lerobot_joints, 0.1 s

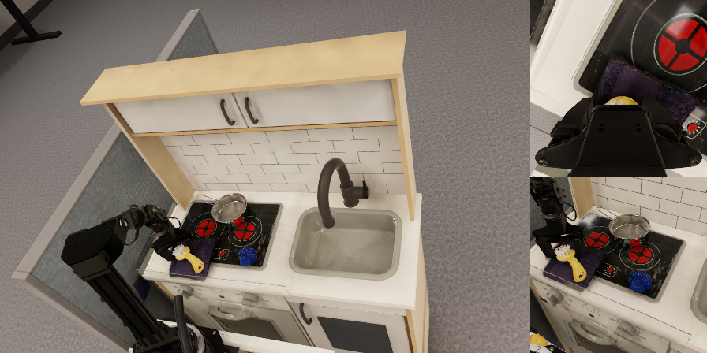R joints 30 11 33 1 46 -6, 246 143 35, 2 1 -100, 56 -83 0, 55. Camera -181 -508 852, 58 42 -70, 29 -90 -31
{"j1.pos": 30.0, "j2.pos": 10.9, "j3.pos": 32.7, "j4.pos": 1.2, "j5.pos": 46.5, "j6.pos": -5.9, "grip.pos": 98}

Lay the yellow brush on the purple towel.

{"j1.pos": 30.1, "j2.pos": 9.2, "j3.pos": 31.3, "j4.pos": 1.0, "j5.pos": 49.6, "j6.pos": -5.9, "grip.pos": 100}
